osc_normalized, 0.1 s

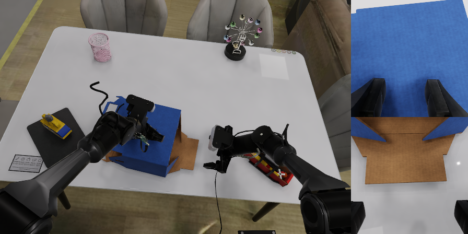R 322 -130 68, 14 54 -83, 98 -21 3, 89. L 356 97 142, 47 -23 -85, -38 -92 3, 39. Camera 6 47 814, 51 -6 -86, 3 -100 9

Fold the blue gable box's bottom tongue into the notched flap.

[-0.003, 0.000, -0.006, -0.008, 0.001, 0.001, -0.99, 0.000, 0.000, 0.000, 0.000, 0.000, 0.000, 0.10]
